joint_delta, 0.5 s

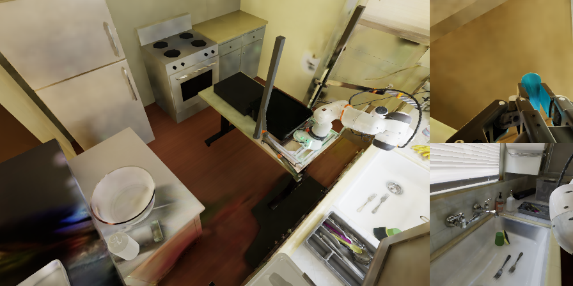R joints -15 67 63 -136 -116 150 69, 183 497 111, -3 50 -87, -90 36 24, 21. Camera 283 -1214 1348, -49 39 -78, 63 78 0

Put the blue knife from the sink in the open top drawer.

R730498483678767256361479
